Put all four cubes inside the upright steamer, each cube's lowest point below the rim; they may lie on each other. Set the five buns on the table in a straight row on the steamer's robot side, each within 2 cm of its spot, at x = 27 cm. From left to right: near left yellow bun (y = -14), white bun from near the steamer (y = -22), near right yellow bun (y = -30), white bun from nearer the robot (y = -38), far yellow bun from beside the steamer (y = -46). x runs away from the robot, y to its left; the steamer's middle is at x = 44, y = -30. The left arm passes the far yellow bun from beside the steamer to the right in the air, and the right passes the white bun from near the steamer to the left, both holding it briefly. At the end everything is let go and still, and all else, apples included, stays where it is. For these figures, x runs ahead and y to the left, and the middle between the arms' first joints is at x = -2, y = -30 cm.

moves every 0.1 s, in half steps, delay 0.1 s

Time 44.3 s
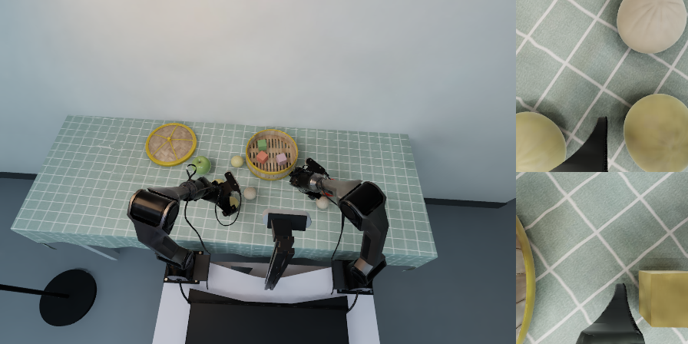C561 R553750368531591529570499429061 L478751354537591520544501410074

R503504503500502502495 L497510495501500502495
R503502503500502500492 L496506493501500502492
R503500503500502500492 L496506493500500502492
R503500503500502500492 L496506493500500502492
R501500502500502500492 L496506493500502502492
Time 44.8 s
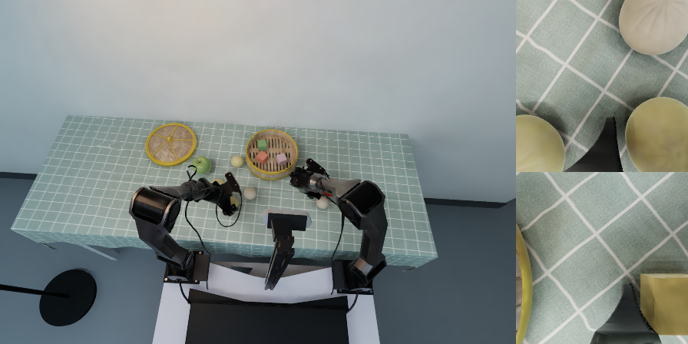C561 R554752369531591528570499428050 L478752354537591520545502411063

R501500502500500500492 L497504495500502502492
R501500502500500500492 L499502498500500502492
R500488502502500500492 L500492498500500500492
R499478504502500500492 L502482500500500500492
R493444513500500500492 L510446502500500500492
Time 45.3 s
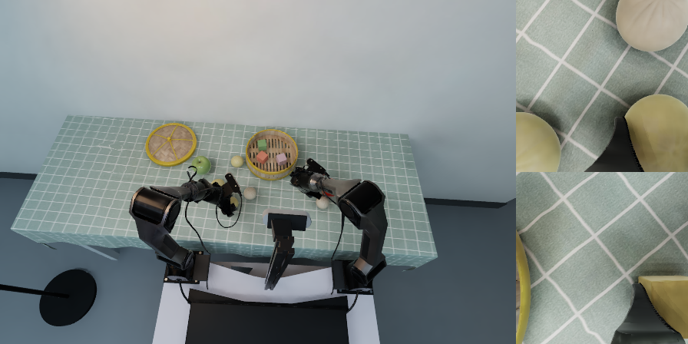C561 R554752369531591528570499428035 L478752354536591520545502411048

R489410520500500500492 L521412507502502499492
R489408522500500500492 L527410509502502499492
R489424518500500500495 L525426508502502500492
R496456509498500500495 L516456504500502500495
R500476502498500500506 L507474504500502500495
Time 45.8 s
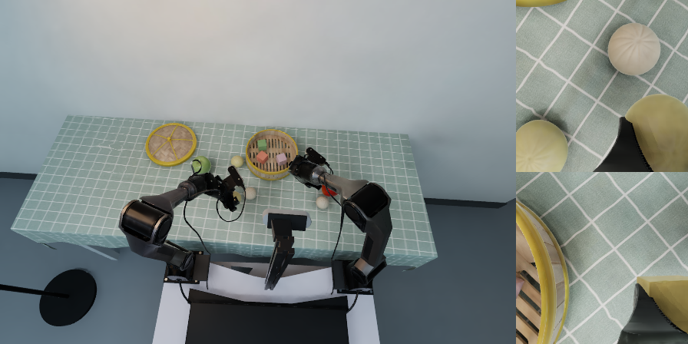C561 R552739374531591529569500428032 L482740354536591520545501411043

R501486496 L503484503502502500506
R501488496 L503484505
R500488498 L502484507
R500488498 L502484509
R499490498 L502488507
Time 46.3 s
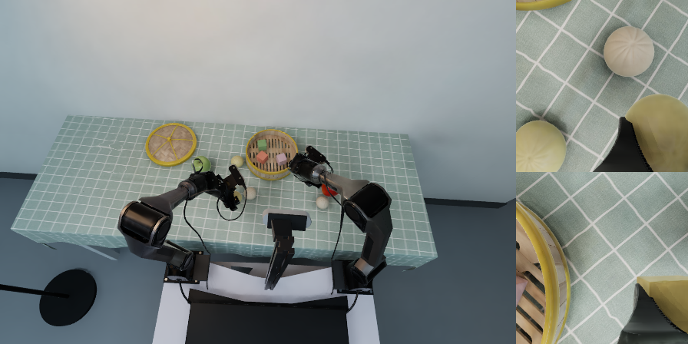C561 R552738374531591528569499428032 L482739354536591519544501410043

R498494500 L501494502
hold
hold
hold
hold
